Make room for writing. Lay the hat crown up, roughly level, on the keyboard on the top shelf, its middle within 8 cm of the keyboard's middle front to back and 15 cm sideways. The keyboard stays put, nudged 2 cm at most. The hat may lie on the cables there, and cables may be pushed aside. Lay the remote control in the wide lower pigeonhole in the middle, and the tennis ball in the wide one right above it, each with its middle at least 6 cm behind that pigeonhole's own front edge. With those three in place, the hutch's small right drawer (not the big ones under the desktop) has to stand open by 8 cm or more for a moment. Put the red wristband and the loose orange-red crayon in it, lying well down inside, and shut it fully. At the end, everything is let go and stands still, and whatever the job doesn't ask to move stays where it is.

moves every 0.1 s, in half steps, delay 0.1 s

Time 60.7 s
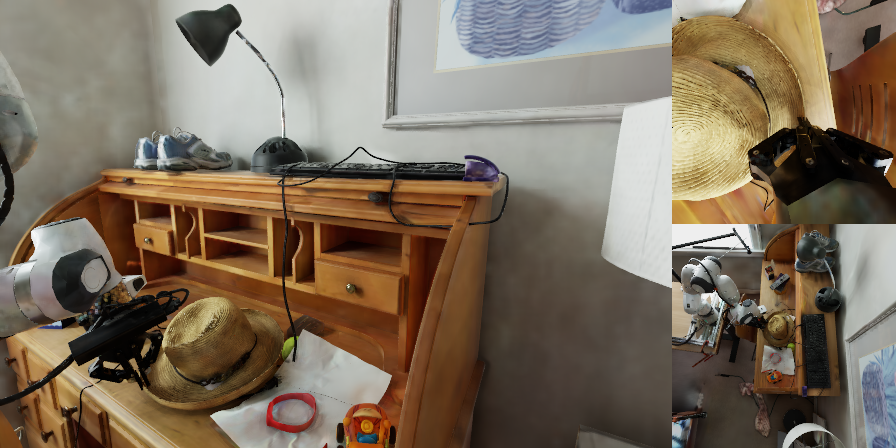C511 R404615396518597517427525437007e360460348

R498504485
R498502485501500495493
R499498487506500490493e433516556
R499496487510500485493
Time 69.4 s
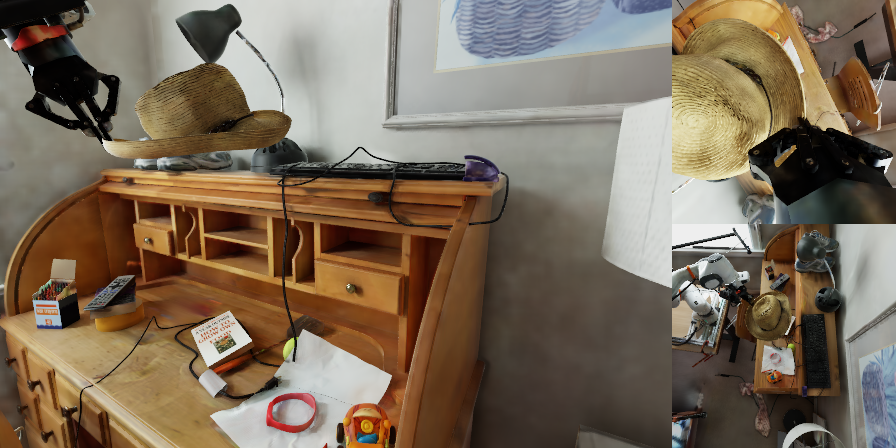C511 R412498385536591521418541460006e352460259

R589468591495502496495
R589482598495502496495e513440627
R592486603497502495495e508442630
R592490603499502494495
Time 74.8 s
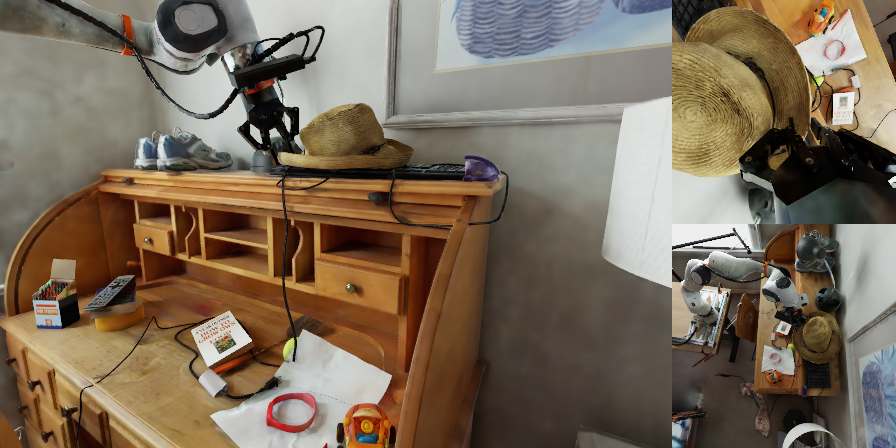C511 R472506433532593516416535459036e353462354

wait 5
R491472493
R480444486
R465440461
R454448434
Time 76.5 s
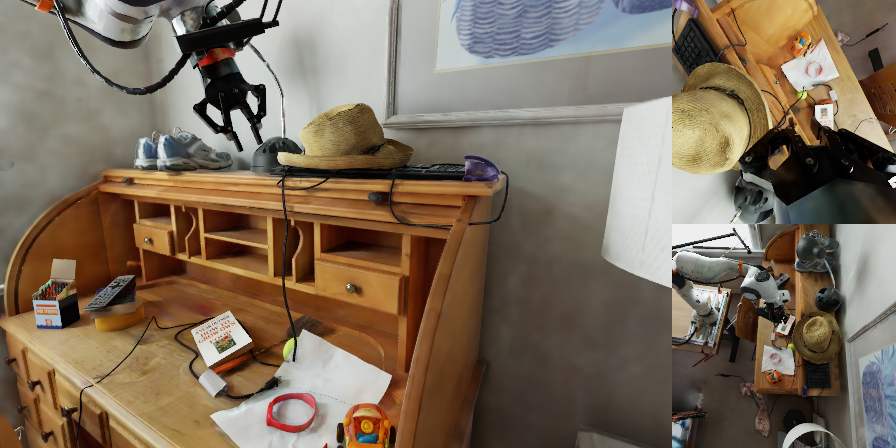C511 R458499409534593510415535461036e348446321

R447520457529524499505
R459524474535534496505
R476532487535544493507
R486538497532550490500
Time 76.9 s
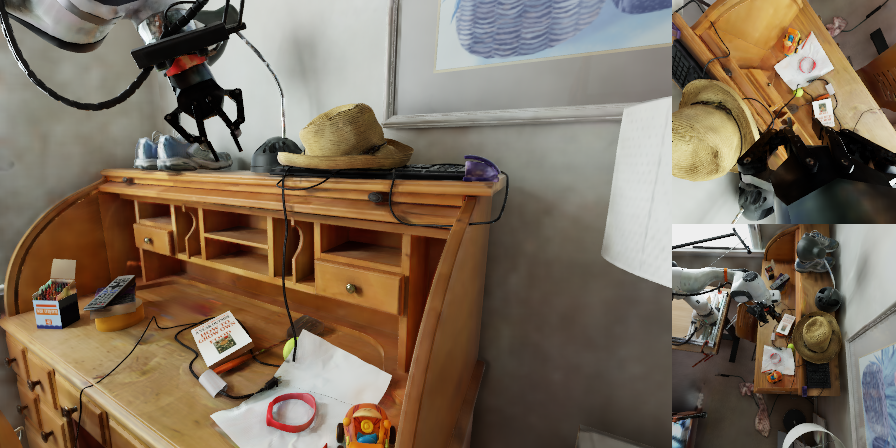C511 R450504404536592517411539475041e353445299

R496540500529552490505
R501542502528554488500
R507542500528554488506
R511542498526556489500
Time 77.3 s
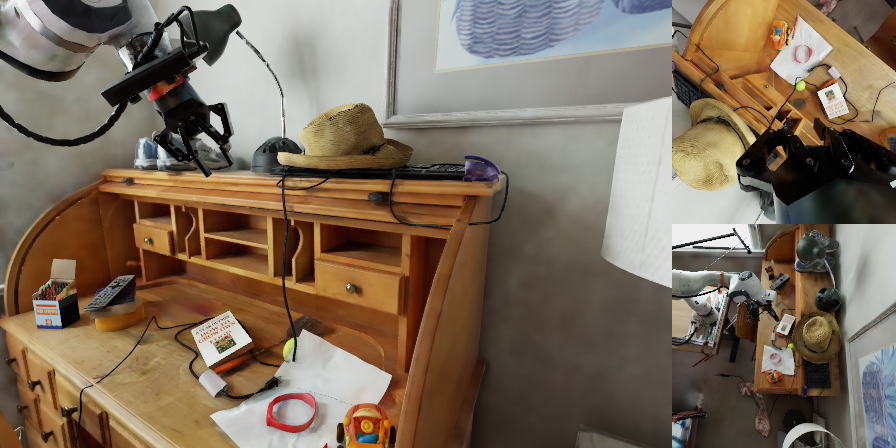C511 R445510406544588521410544503046e352446293

R512542497526556489506
R517542497526556489500
R518544499526558489505
R520546498524558490500
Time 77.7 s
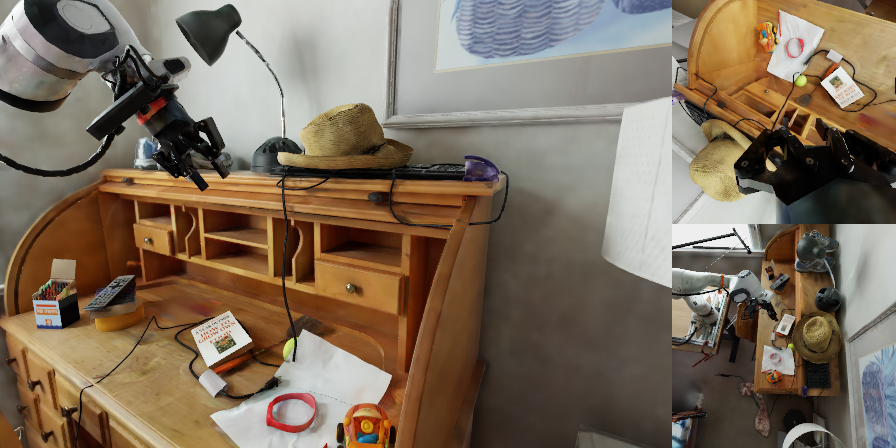C511 R442516408551583521416544531053e349445294

R521548499524558490505
R522548498523556488500
R523548500523556488506
R523548500523556488500
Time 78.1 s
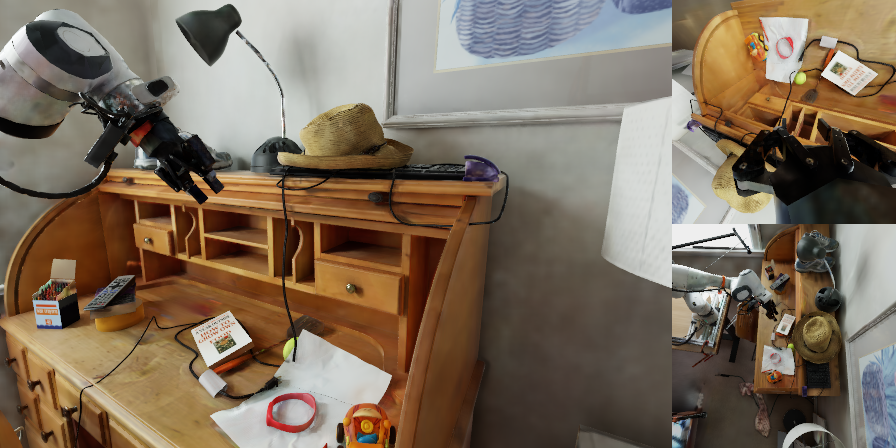C511 R440523410559579517429540557058e346444298

R524548502524558490506
R524546502526558489500
R526548501523558488505
R527548498523558488500
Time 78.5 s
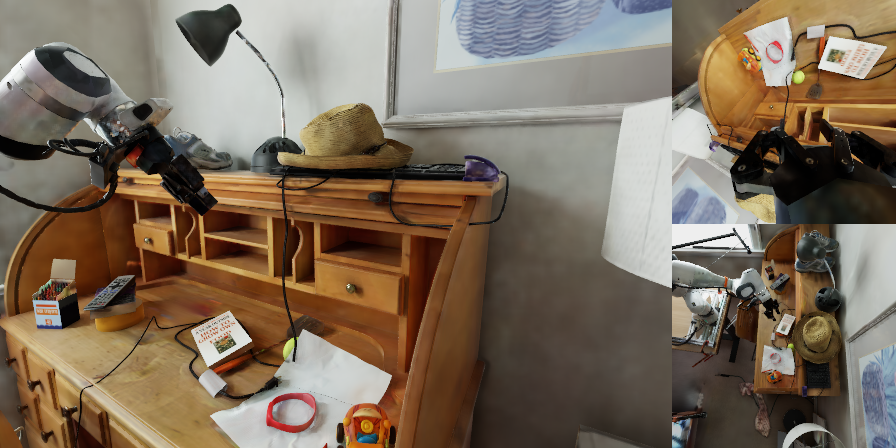C511 R437531413565575512450531581065e345443305

R526548496521558488505
R526546496521558488500
R526544496521560488506
R528542500521560488500
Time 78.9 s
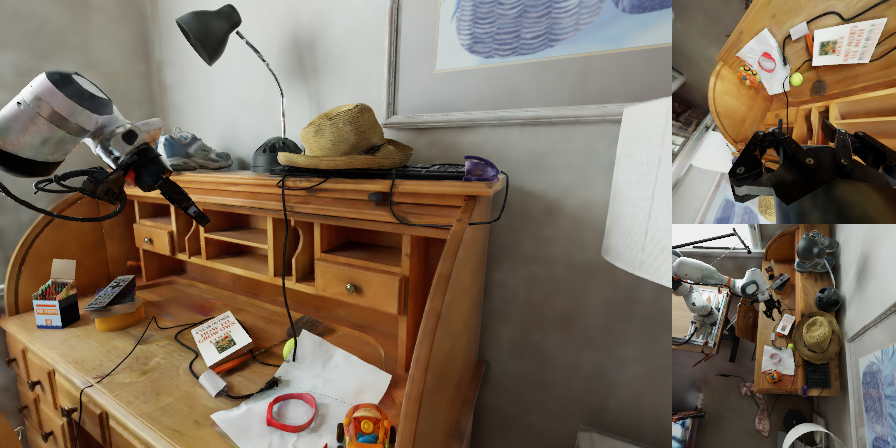C511 R435538413568573505469522593070e344443312

R530538503521560485506
R530538508521558485500
R528538509521558485505
R525540511520560486500
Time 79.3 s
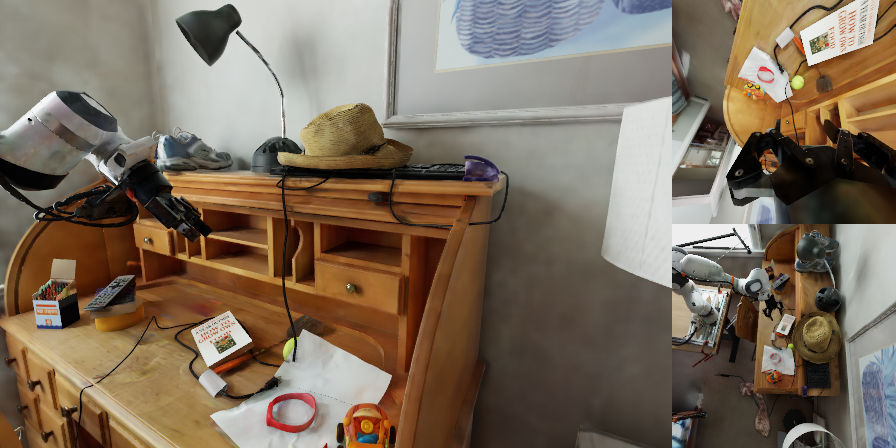C511 R433546414571570496498508600076e344445321

R523542512521560488506
R520544514521560488500
R520546514521560488506
R522546513521560488500
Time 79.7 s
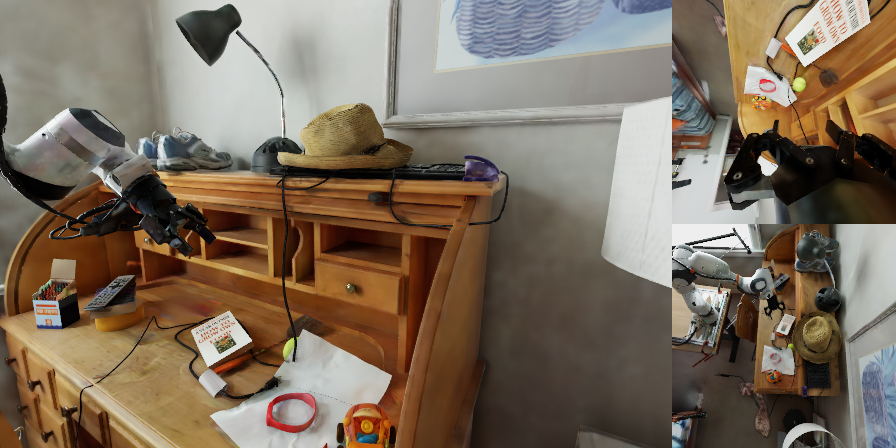C511 R431552416571570488521496598083e343447329

R535560516521558488505
R548572518519556489500
R551564516513544490500e520552595
R568566516508534490500e528556593
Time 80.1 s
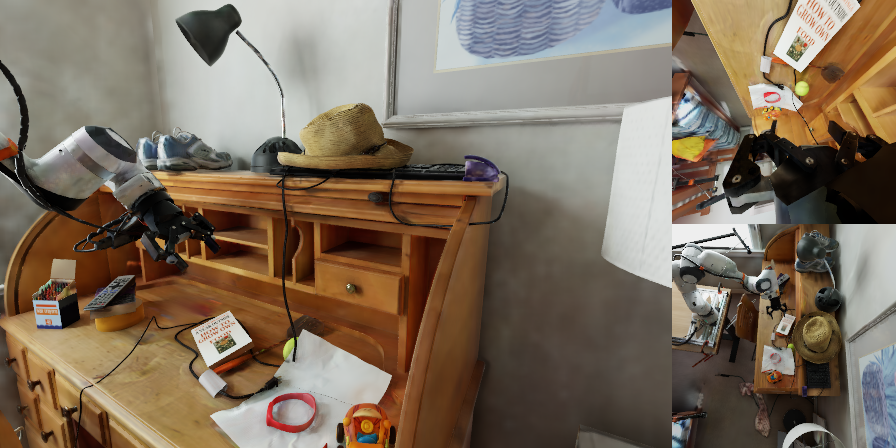C511 R431560418568570479543484589088e343451340

R581570515504526491500
R590576514503524493500
R578568514502518496500
R581572519501514497500
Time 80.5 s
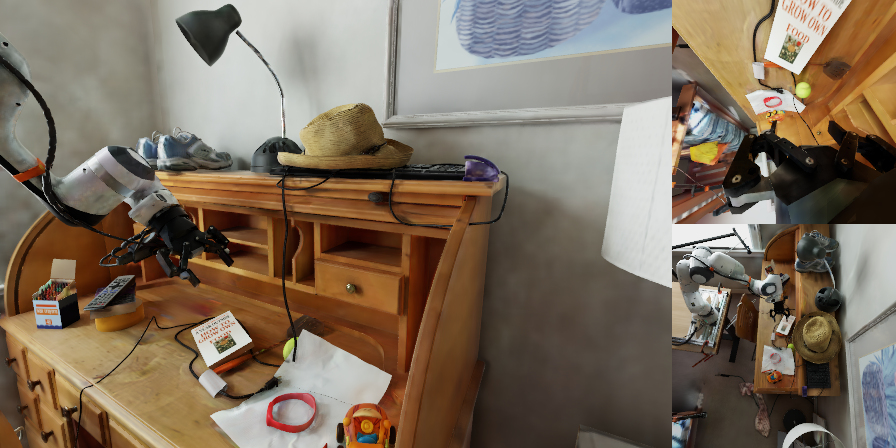C511 R437569420568569474552480583088e345457350

R584576520501510497500
R592582522501508497500
R582570516499508498500
R586574516499508498500
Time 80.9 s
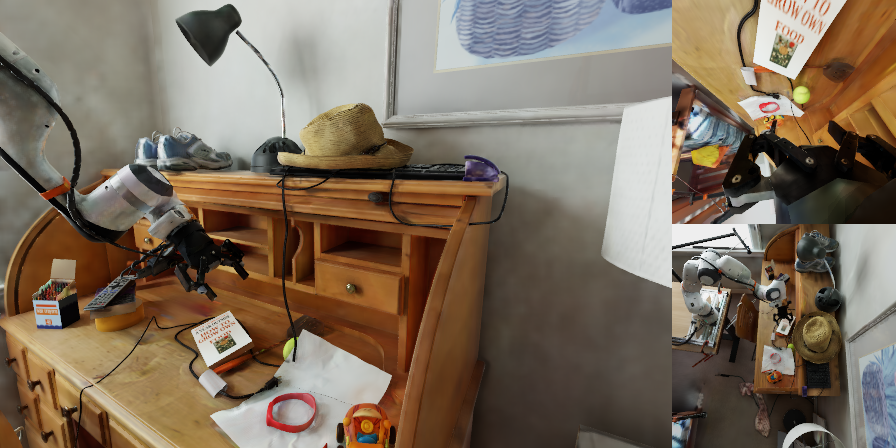C511 R445578422568569473554479582088e349463357

R587578518499506498500
R592582517
R584574512
R579568504
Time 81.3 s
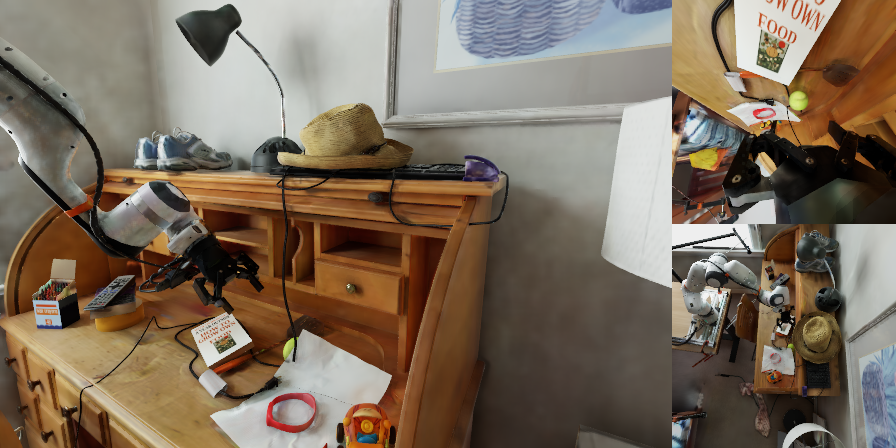C511 R452587424568569473554478581088e353471364

R573560498
R567554495
R562548491
R558542491
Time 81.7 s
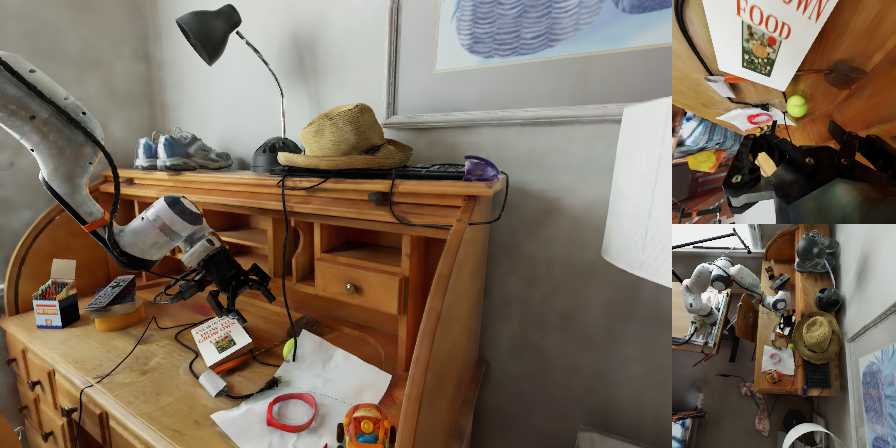C511 R459594424568568473555478581088e357477368

R552538490
R549534492
R546532491
R545532489
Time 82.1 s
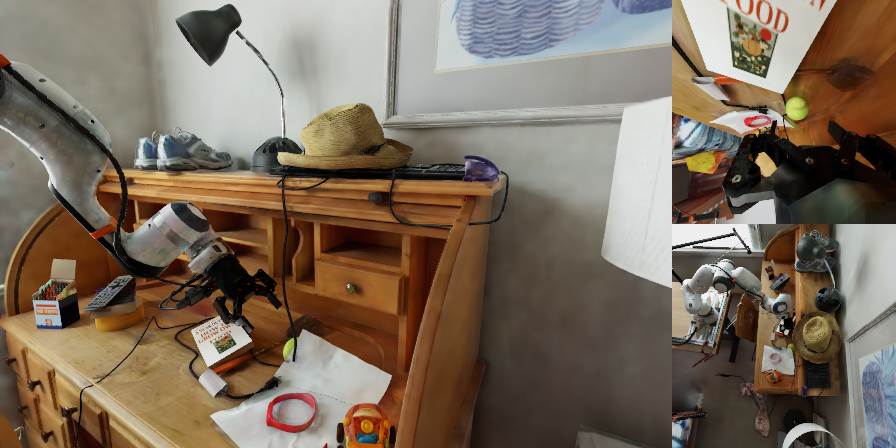C511 R462596424568568473555478581088e358480369

R545532489
R542530489
R539526491
R534522491
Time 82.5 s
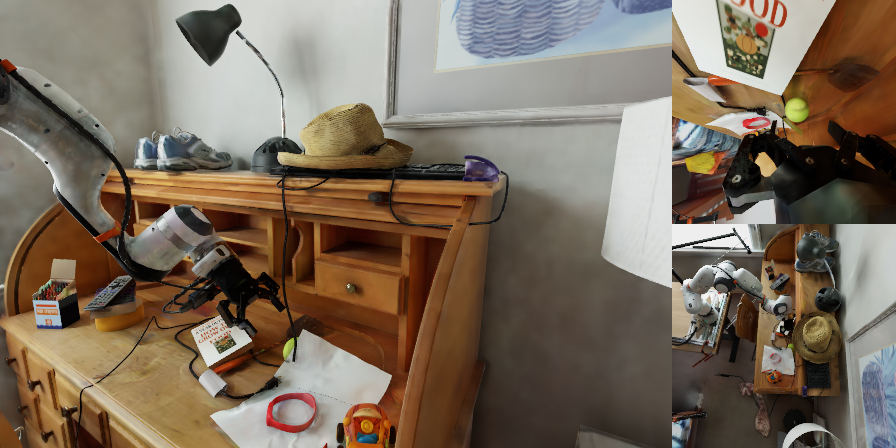C511 R464598423568568473555478581088e360481370

R531520493
R530518491
R530518491
R528518492
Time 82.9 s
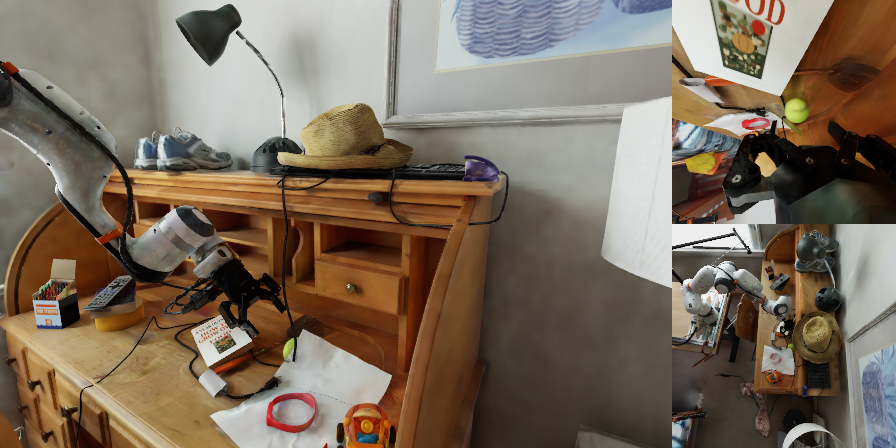C511 R465599423568568472555478580088e360482370

R520514495
R512508500
hold
R496496505
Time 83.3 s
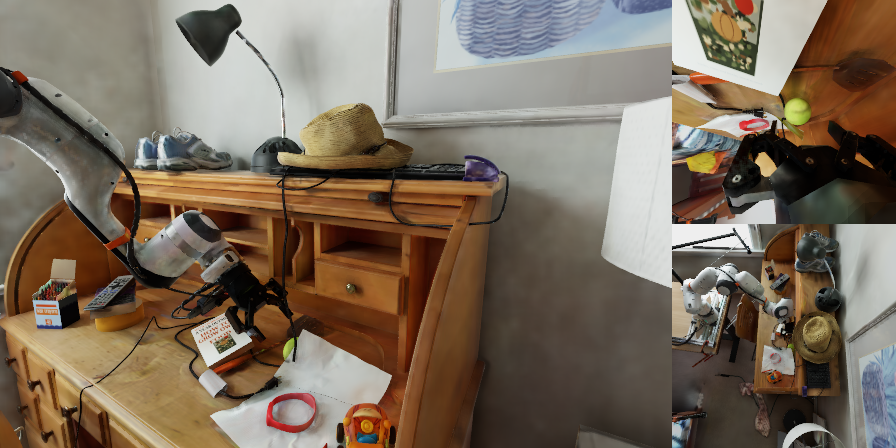C511 R469601422567568471556479580088e362485371

R494494501
R495496499
R495496496
R497496495
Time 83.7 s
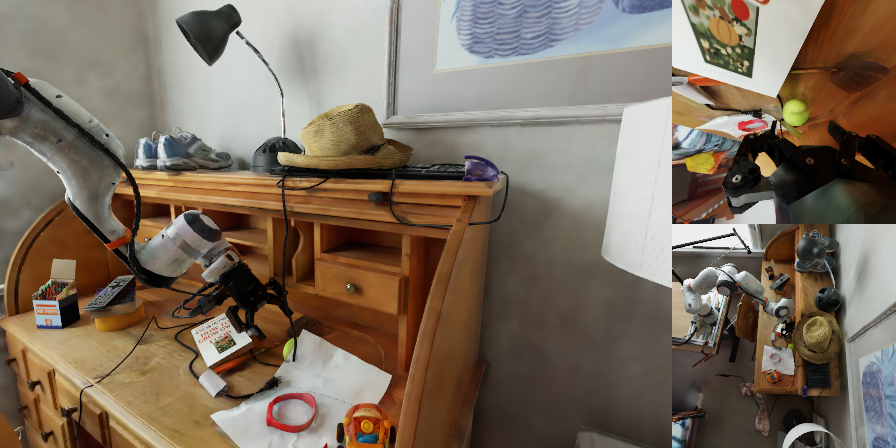C511 R468601423567568471555479580088e362485371

R497496495
R497496495
R497496495
R497496495
R497496495
R497496495
R496496493
R496498493
R497498495
R496500498
R497500499
hold
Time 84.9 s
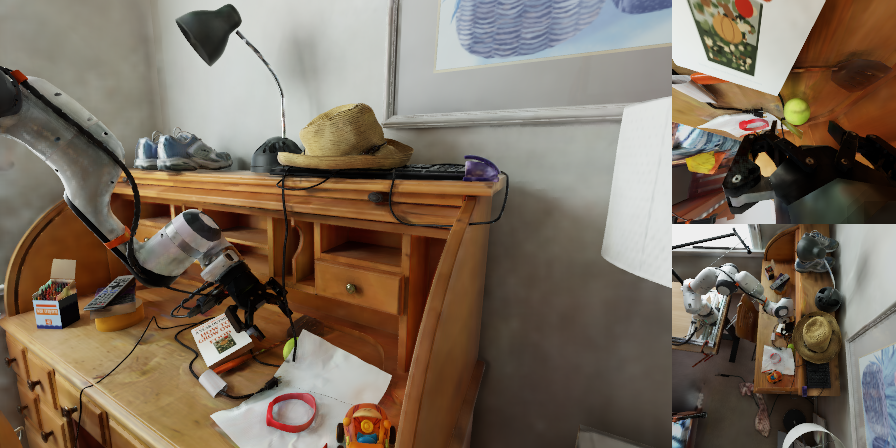C511 R468601422567568471556479580088e362485370

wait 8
R513510495
R524522490499498503500
R534534487500498504500
R544544483501498506500
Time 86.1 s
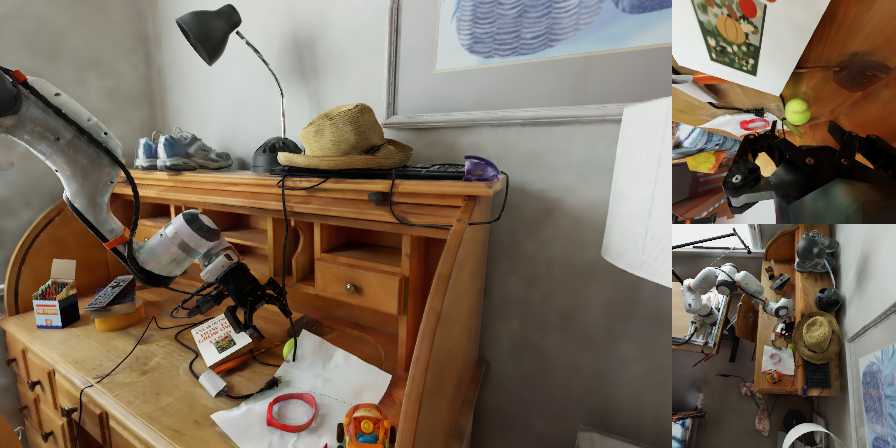C511 R468601421567568471556480580088e362485370

R547550488501496506500
R546552498504496507500
R542548508504496507500
R534538514505496504500
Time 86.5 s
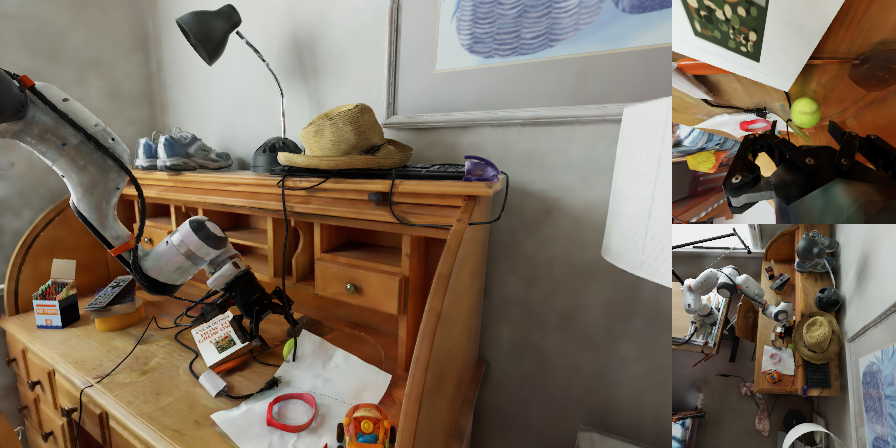C511 R472606417565569469557482581088e366487370

R531534517505496504500
R529532518504494502500
R528532516505494504500
R530534515505496504500
